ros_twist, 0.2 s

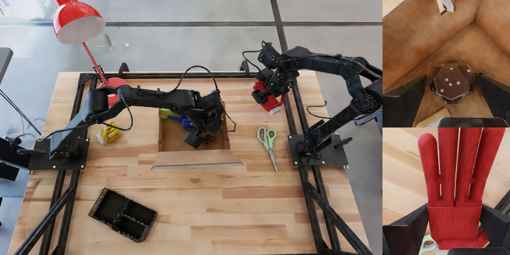R 210 -330 58, -3 -1 -100, 45 -89 -1, 60. L 71 -86 26, -18 -43 -88, -80 59 -13, 66. Camera -253 8 834, 40 -2 -92, -2 -100 1

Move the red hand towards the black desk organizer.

right_twist: {linear: {x: 0.000, y: 0.000, z: 0.000}, angular: {x: 0.00, y: 0.00, z: 0.00}}
right_gripper: {position: 0.020}
left_twist: {linear: {x: 0.000, y: 0.000, z: 0.069}, angular: {x: 0.00, y: 0.00, z: 0.00}}
left_gripper: {position: 0.066}
